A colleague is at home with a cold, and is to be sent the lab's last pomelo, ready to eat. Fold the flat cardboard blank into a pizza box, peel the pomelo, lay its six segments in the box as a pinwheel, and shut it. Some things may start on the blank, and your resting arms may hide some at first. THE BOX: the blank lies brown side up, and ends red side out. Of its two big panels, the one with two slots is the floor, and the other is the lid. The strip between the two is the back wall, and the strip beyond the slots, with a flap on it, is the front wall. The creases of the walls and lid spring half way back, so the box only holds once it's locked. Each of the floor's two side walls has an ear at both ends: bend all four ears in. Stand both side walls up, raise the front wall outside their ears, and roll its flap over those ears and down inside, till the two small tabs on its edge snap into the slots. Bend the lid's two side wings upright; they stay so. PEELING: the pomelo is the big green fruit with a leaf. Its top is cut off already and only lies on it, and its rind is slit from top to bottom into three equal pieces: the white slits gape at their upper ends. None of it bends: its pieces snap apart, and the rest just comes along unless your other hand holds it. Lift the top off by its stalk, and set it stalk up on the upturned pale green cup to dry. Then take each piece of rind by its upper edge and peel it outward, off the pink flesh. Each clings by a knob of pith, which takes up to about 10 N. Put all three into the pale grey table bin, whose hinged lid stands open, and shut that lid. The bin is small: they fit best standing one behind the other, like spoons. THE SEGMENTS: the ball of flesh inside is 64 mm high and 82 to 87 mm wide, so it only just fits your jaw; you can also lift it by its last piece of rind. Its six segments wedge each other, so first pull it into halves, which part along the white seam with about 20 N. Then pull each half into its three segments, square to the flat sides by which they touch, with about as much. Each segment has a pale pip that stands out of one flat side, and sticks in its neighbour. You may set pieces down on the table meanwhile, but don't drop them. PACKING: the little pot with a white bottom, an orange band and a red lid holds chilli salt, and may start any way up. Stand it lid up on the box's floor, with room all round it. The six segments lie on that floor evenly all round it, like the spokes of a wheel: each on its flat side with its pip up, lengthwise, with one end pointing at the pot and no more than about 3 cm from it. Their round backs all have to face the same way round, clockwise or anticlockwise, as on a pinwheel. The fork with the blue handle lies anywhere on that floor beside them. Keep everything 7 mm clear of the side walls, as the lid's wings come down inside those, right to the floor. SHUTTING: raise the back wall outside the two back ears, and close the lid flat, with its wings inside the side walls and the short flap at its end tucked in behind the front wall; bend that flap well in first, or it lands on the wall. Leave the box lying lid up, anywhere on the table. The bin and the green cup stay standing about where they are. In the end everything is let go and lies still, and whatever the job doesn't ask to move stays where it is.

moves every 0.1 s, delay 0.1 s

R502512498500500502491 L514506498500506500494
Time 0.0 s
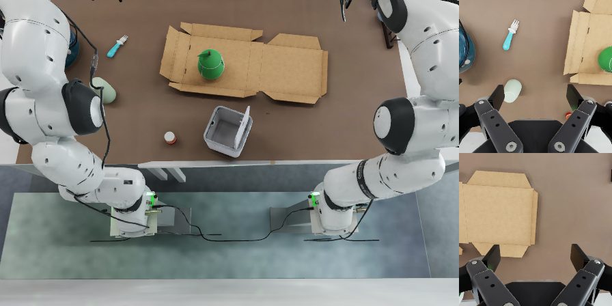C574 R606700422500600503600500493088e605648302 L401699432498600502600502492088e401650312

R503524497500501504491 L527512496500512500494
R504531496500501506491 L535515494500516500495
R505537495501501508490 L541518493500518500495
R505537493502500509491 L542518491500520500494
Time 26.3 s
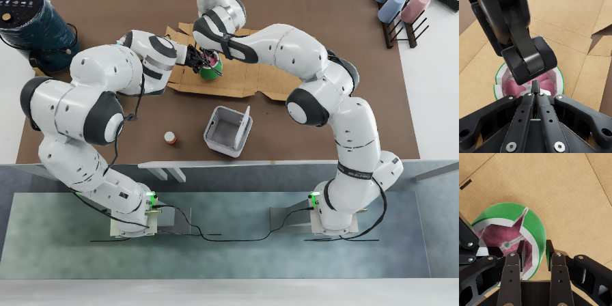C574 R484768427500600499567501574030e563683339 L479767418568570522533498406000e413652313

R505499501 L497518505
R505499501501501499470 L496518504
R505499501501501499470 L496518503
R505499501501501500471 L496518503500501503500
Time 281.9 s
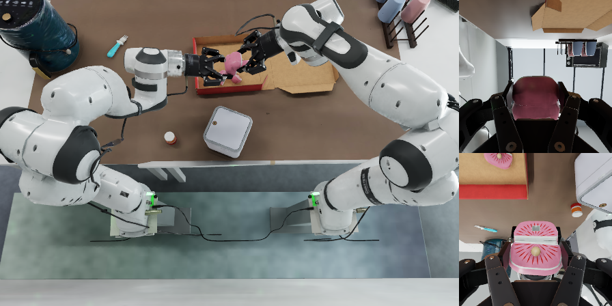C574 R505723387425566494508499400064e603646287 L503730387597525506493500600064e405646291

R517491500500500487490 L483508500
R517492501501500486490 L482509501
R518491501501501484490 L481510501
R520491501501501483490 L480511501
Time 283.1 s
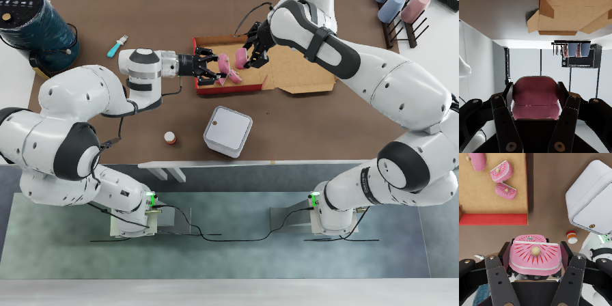C574 R512718388448585494509498400064e602646287 L497732390596525509490501600064e404646292

R521492498 L489500488501503501490
R523492498 L487498487500503501490
R522492497 L486497487500503501490
R520493497 L487497487
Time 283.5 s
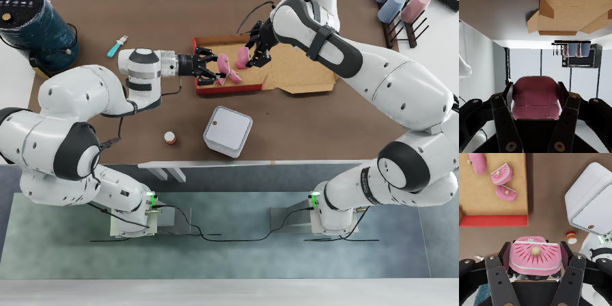C574 R514718389448585494508498400064e602646287 L497732390596525509491500600064e404646292

R517494497 L489497487
R516495496 L491497486
R515496496 L491497486
R515496496 L491497486
R515496497 L491497486
R515496497 L491497486
R515496497 L491497486
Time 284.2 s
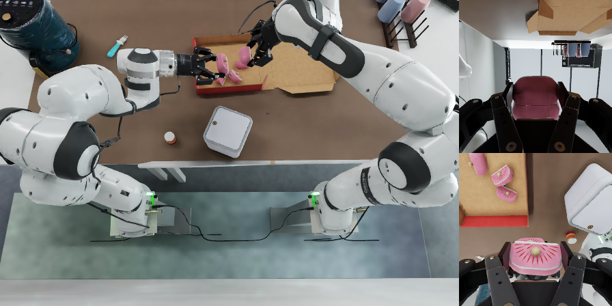C574 R514717389448585494508498400064e602646286 L496732390596525508492500600064e404646292

R515496497 L492497487
R515496497 L493497490
R513496496 L496498493
R509497496 L498499495
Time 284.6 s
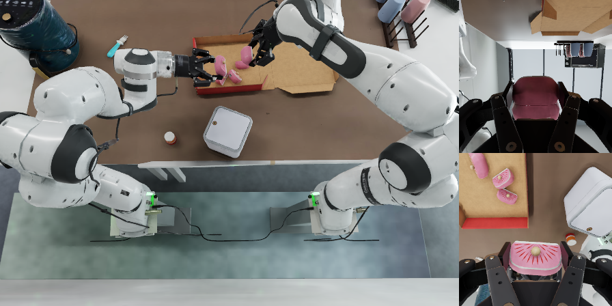C574 R517716389450586494508498400064e603646285 L494731388596526507493499600064e403646290

R505500497 L499500497
R503503497 L499500498
R502505498
R502505498
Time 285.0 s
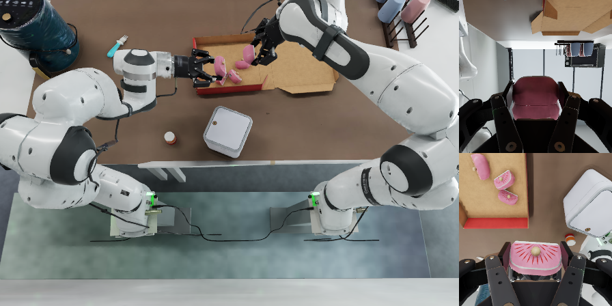C574 R518715389450586495508498400064e603646284 L494731387596526507493499600064e403646289

R502504498
R502504498
R502504498
R502504498 L485495496500500503490
R502504498 L471492494500500505490
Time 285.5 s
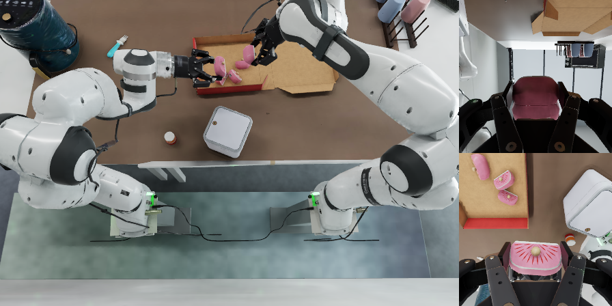C574 R518715389450586495508498400064e603646284 L494732387596526506493500600064e402646288

R502504498 L459487492500500507490
R501502499 L465486492500499505490
R499503503503496497490 L465485491501499506490
R498504508504492494490 L464487489501500507490
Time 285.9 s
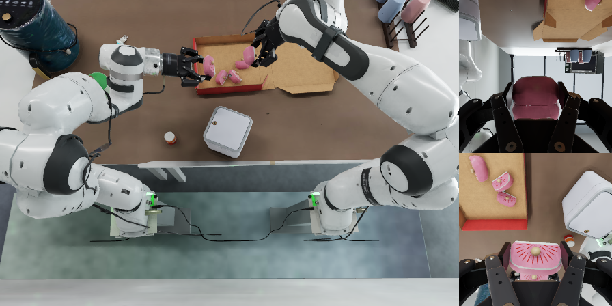C574 R518716388451587494508498400064e603646284 L483729386594533506494500600064e399646282

R495505512505488493490 L460487489501500508490
R491503512504489494490 L468488493501500505490
R486506518505486492490 L481491496
R483510524506482489490 L493496498
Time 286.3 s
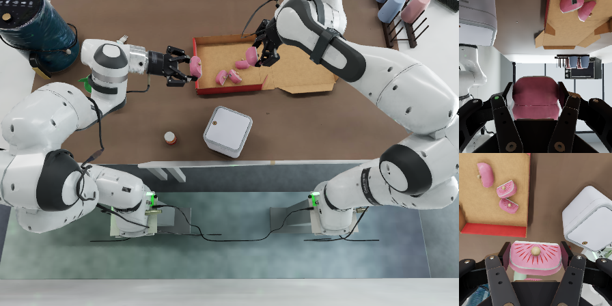C574 R521717389459591495518503402064e602646286 L471725383591540506494499600064e397646273

R480512528506479487490
R477513531506477486490 L502501501
R476514532506477486490 L502500501
R476514532506477486490 L502500502
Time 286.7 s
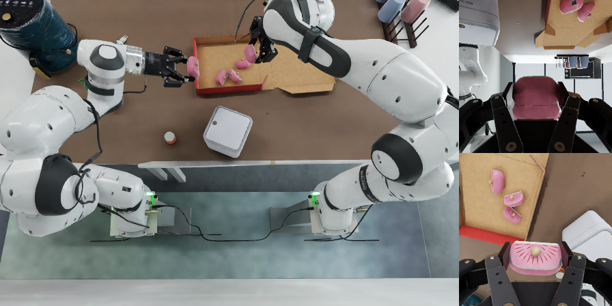C574 R520720395474597496538507408064e598647294 L471725382591540506494499600064e396647271

R477514531506476487490 L502500502
R477513530506476487490 L502500502
R478513530506475488490 L502500502
R477514530506475488490 L502500502
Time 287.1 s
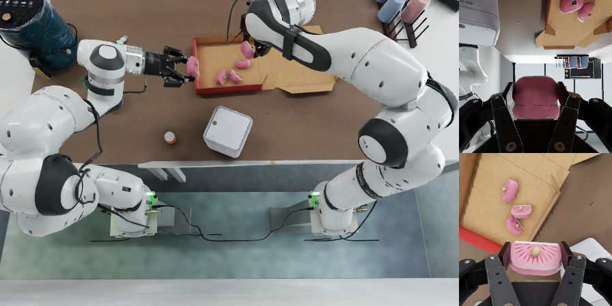C574 R517724402490599500559506419064e593649303 L471725382591540506494499600064e396647271

R477515529505474490490 L502500502
R477516528504473491490 L502500502
R477517528504473493490 L502500502
R478517527503472494490 L502500502
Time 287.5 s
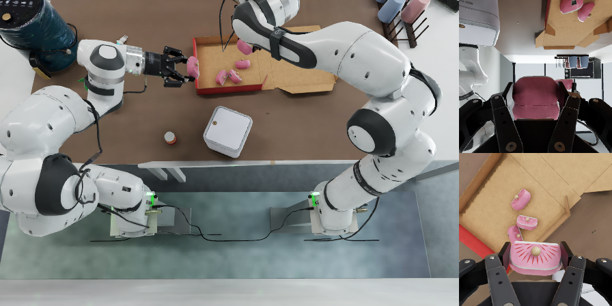C574 R515727409500600506578503437064e588652310 L471725382591540506494499600064e396647271

R477518527502472495490 L502500502
R477518527502471497490 L502500502
R476519527501471499490 L502500502
R475519527501470500490 L501500502
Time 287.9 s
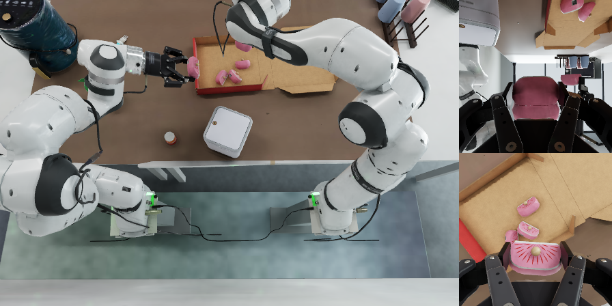C574 R514731414504600508591500458064e586654315 L471725382591540506494499600064e396647271

R476519526501471501490 L501500503
R477520527501471501490 L500500503
R478520527500471501490 L500500502
R478521527500471502490 L500501502
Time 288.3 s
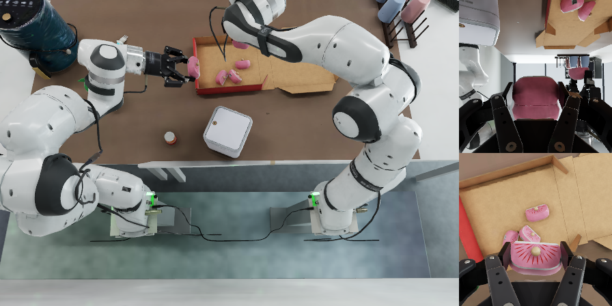C574 R511735420502600509599499485064e584657319 L471725382591540506494499600064e396647271

R478522527500471502490 L500501502
R478522526500471502490 L500501502
R478523525500471502490 L500501502
R478523525500471502490 L500501502
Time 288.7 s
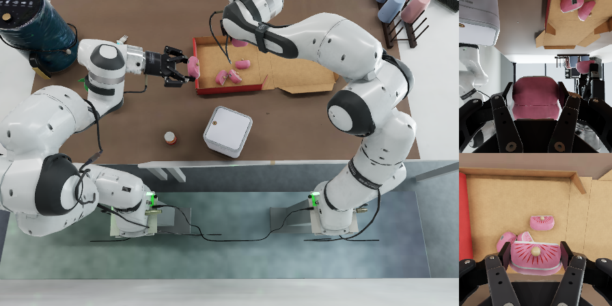C574 R509740425500600509598499517064e582660325 L471725382591540506494499600064e396647271

R478523524500471502490 L500501502
R479523524500471503490 L500501502
R479524524500471503490
R479525523500471503490
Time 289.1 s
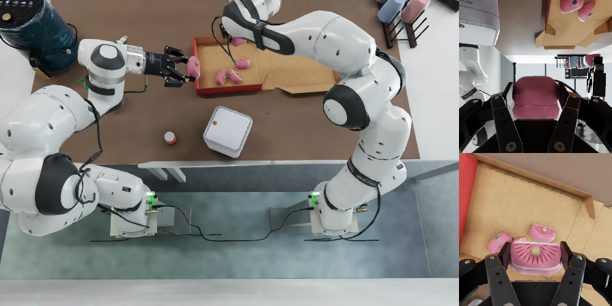C574 R508744429498600508591499542064e581663329 L471725382591540505494499600064e396647272

R479526523500471503490
R479527522500471503490
R479531521500471503490
R479535520500471503490
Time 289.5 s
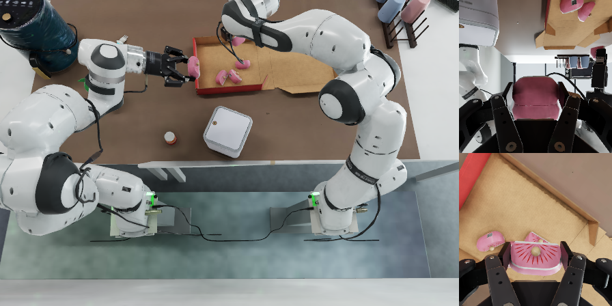C574 R506750434495600507575499566064e580667334 L471725383591540505495499600064e396647272

R480540517500474503490
R482542514500478503490
R483539511500483503490
R484529509500488503490
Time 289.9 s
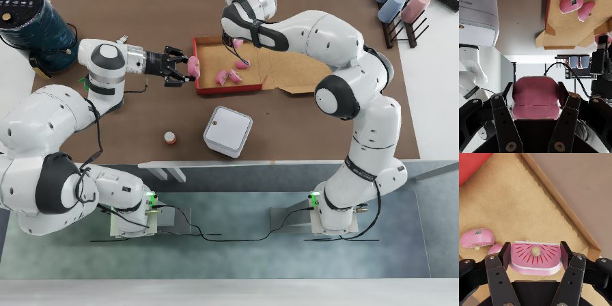C574 R505760437494600505555499584064e579672338 L471725383591540505495499600064e396647272

R485524507500491503490
R486521506500492503490
R486521505500493503490
R486521505500494503490
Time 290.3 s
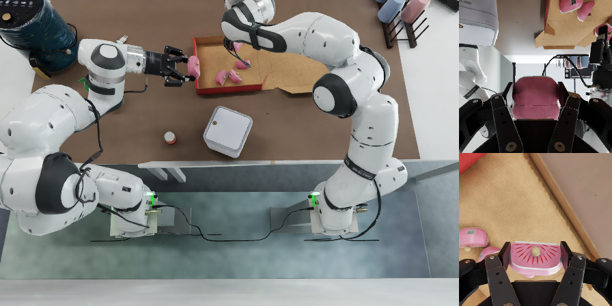C574 R504764438494600504549499587064e579674340 L471725383591540506494499600064e396647272

R487521504500494503490
R487521504500494503490
R488521503500494502490
R488521503500495502490
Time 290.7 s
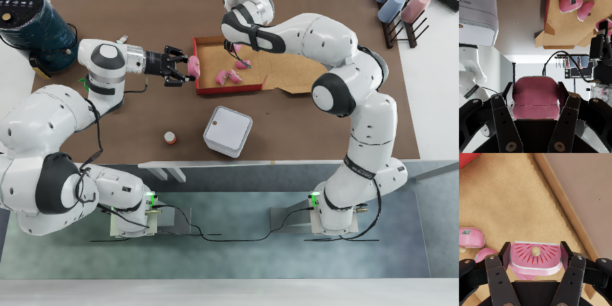C574 R504768438493600504545499589064e579675341 L471725383591540506494499600064e396647272

R488518502499496503490
R487515502499497503490
R488512502500497503490
R487510503500498503490
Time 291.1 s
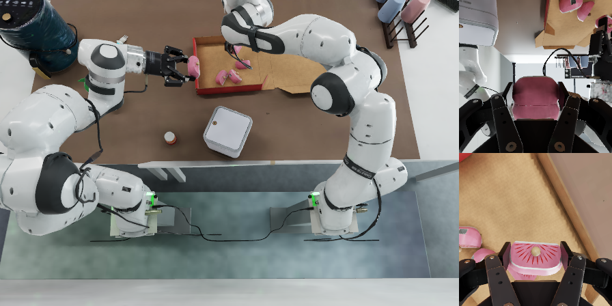C574 R504770438494600504544499590064e578676342 L471725383591540506494499600064e396647272

R488510503500498503490
R488510502500498503490
R488510502500498503490
R488510502500498503490
R488510502500498503490
R488511502500498503490
R490510502
R494508502
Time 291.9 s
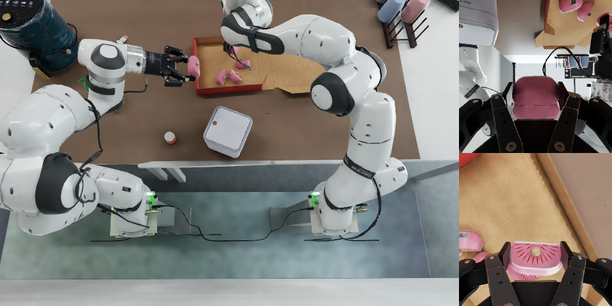C574 R502771438492600504543500590064e578677342 L471725383591540506494499600064e396647272

R496505502
R496502502
R496502502
R496502502
R497502502
R497502502
R497502502
R497502502
R497502502
R497502502
R498502502
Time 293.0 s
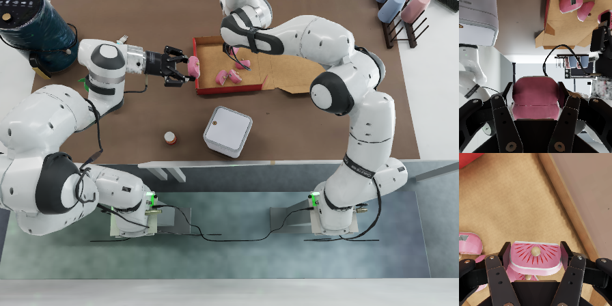C574 R501772438491600504542500591064e578677343 L471725383591540506494499600064e396647272

R498501502
hold
hold
hold
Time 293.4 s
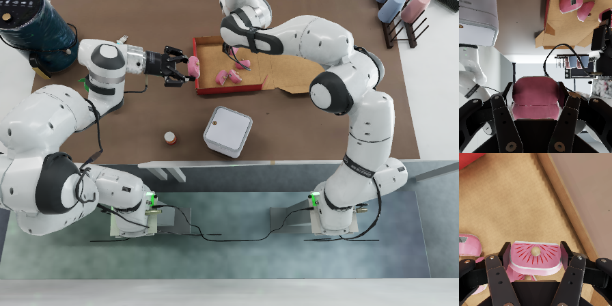C574 R501773439491599504542500591064e578678344 L471725383591540506494499600064e396647272

hold
R500506500
R501513500499500499490
R501519500
R501522500
R500522501
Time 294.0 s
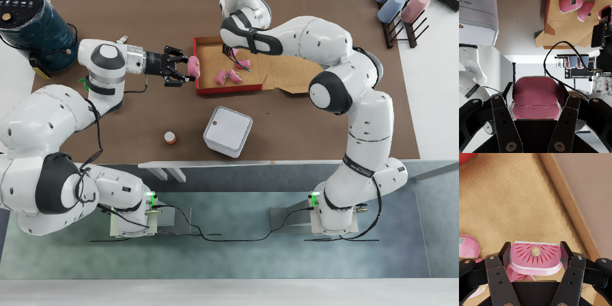C574 R501776438491600503542501591064e578679344 L471725383591540506494499600064e396647272

R501521501500500498490
R502517501
R502513501
R501507501
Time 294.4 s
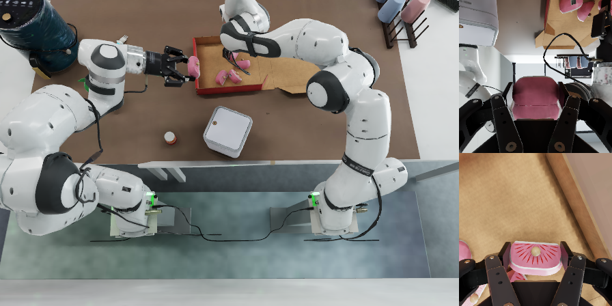C574 R501783438492600502541502591064e577682346 L471725383591540506494499600064e396647272

R501503501
hold
hold
hold
hold
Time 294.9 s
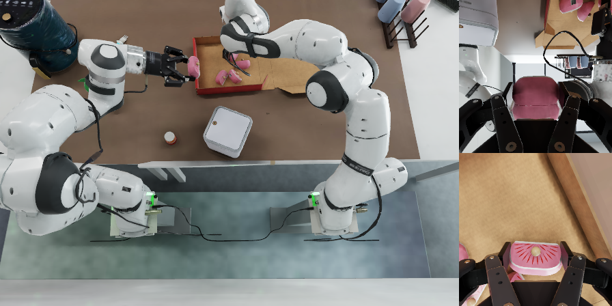C574 R501783438492600502541502591064e577683347 L471725383591540506494499600064e396647272

R501500501501501499517
R500499500500501500517
R500499499500501500517
R500498499500501500513
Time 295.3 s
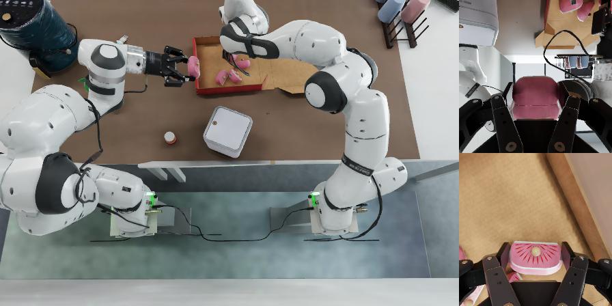C574 R501784439493600503541500591074e576683346 L471725383591540506494499600064e396647272

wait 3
R501499498
R501499498
R501499498
R501499498
R501499498
R501499498
R501484498
R502469497
R504455496
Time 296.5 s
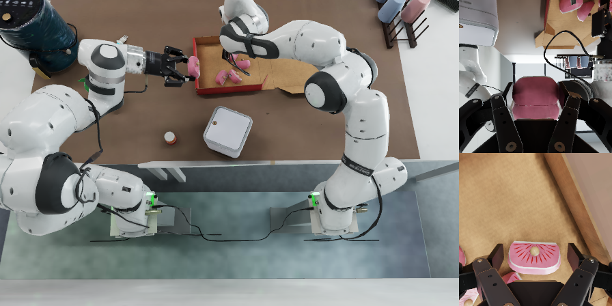C574 R501782440492600504541499591081e576681345 L471725383591540506494499600064e396647272

R505459494
R505456491497502500500
R505457489497503501500
R505454489497503501500
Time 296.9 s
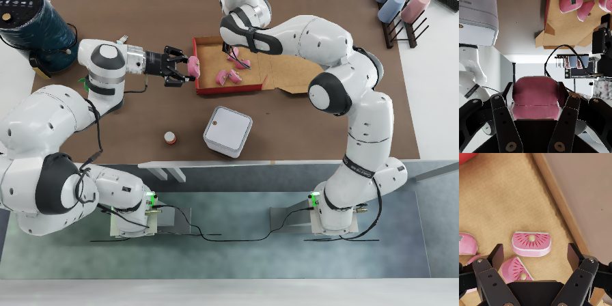C574 R502770440493600506542498591081e577677343 L471725383591540506494499600064e396647272

R505463490497503501500
R507465485497511500500
R508467480496519501500
R509469475496524501500
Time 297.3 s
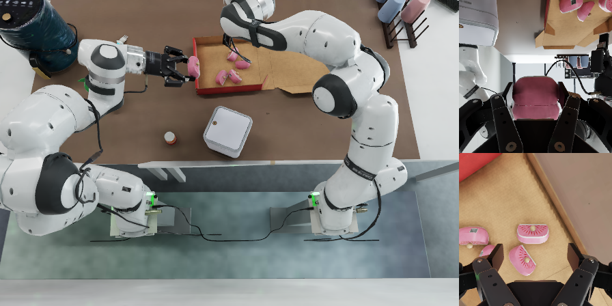C574 R503757439493600506550498587081e579672338 L471725383591540506494499600064e396647272

R511470471497527500500
R513471468497528500500
R514473466497528500500
R515473465497528500500
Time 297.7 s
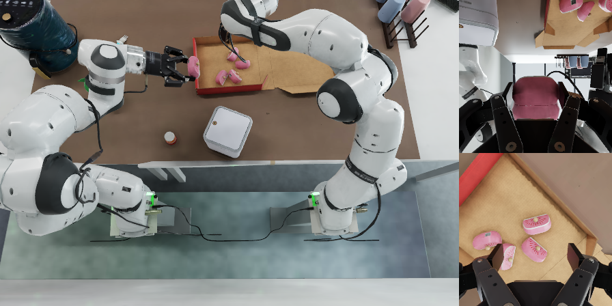C574 R504748435494599508569499572081e580667333 L471725383591540506494499600064e396647272

R516474465497528500500
R515474466497528501500
R515474466497528501500
R515475466496528501500
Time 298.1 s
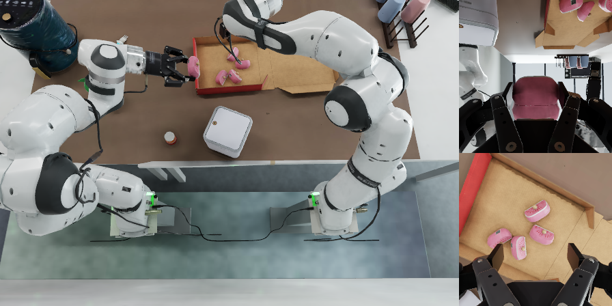C574 R507740428496599509587499549081e582661326 L471725383591540506494499600064e396647272

R514475466496528501500
R514475467497528501505
R513475467497528501505
R513475467497528501505
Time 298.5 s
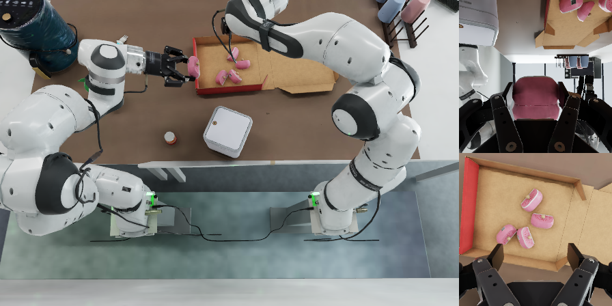C574 R510731422498599510598500522083e584657319 L471725383591540506494499600064e396647272

R513475467497528501500
R512476467497528501500
R512476467497528501500
R510477468497528501500
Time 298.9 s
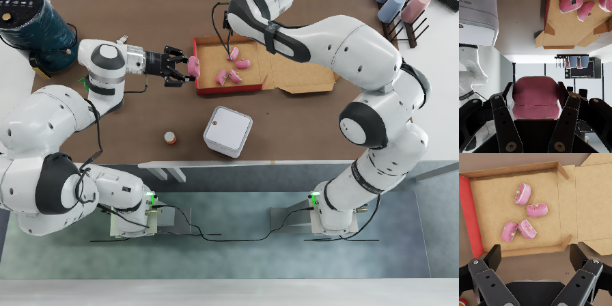C574 R514722415500599510599501489086e587653313 L471725383591540506494499600064e396647272

R509478468496527501500
R507480469496527502500
R505481471495527503500
R502482472495528504500
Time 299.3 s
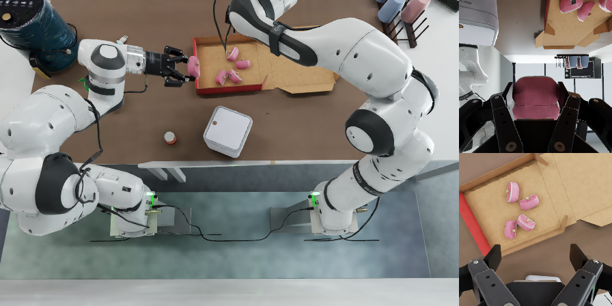C574 R515714408502600509592502462086e588651308 L471725383591540506494499600064e396647272

R500483473495528504500
R497484474494527505500
R495484475494527505500
R494484476494527505500
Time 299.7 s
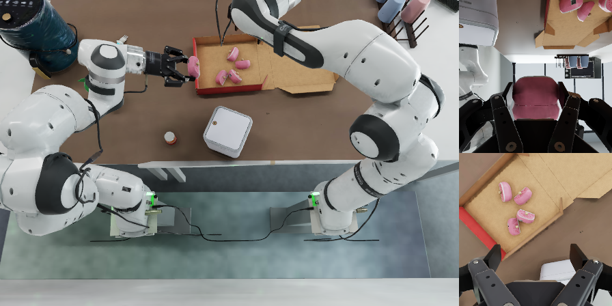C574 R515710403500600506579504439086e590650306 L471725383591540506494499600064e396647272

R493484477494527506500
R492484477494527506500
R492483477494526506500
R493485478494524505500 L515502502
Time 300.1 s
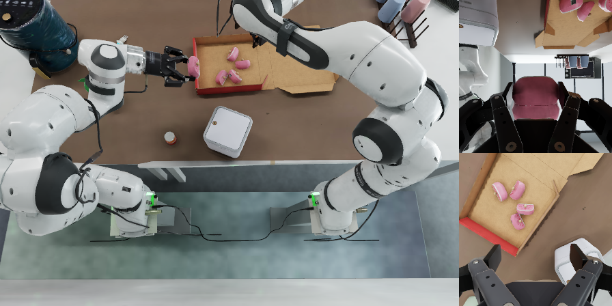C574 R513706399495600503559505419086e591649303 L471725383591540506494499600064e396647272

R494486479494522505500 L529504505500500499490
R494488480494519505500 L541507506
R495489481494518504500 L548511507499501499490
R495489481495518504500 L550514511499502499490
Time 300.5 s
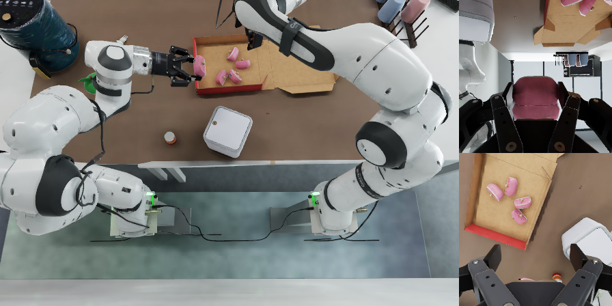C574 R511701395490600501536505407086e592648301 L480725382592538507492499600064e398646273

R495489481495518504500 L549515514500502498490
R495489480495518504500 L551514518
R495490479495518504500 L552515519500502498490
R496491479495517504500 L552514518
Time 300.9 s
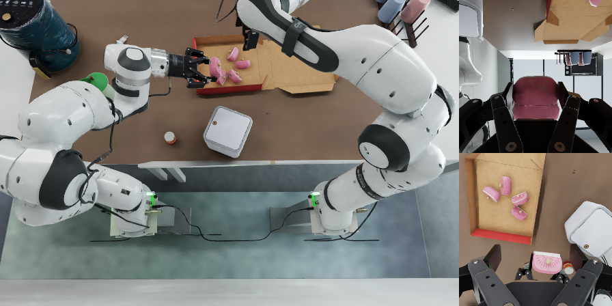C574 R509698392487599501520504402086e593648300 L491727383593537508492499600064e400646278

R496505482496512503500 L539511516
R497518485496506502500 L525509514
R496526487497503502500 L514505512
R496523490498501502500 L508503510
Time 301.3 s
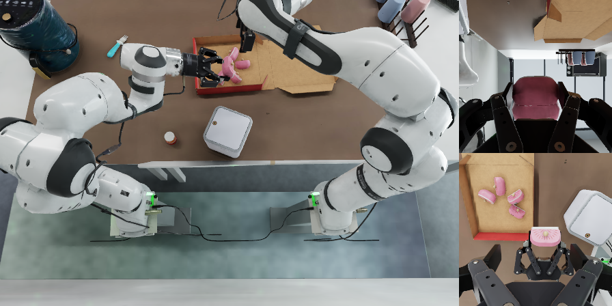C574 R508699390485599500509501400086e593648298 L500729385593536506493499600064e403645285

R497520490 L507502508
R497516490 L507503507
R497514490 L507503507
R497512489 L507503507
